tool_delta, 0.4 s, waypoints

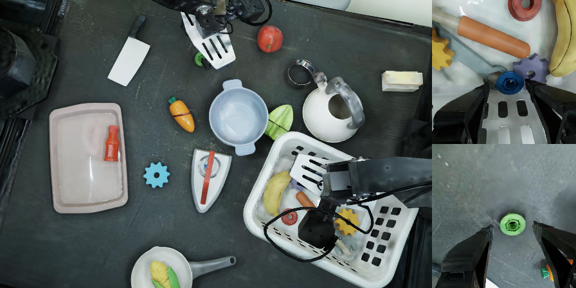R -16 722 308, 1 100 1, 47 0 -88, 47. L 213 718 41, 0 100 0, -91 0 43, 44. Camera 753, 1 99 16, 100 -1 0

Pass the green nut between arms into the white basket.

R495501516501497501499 L500500500500500500501
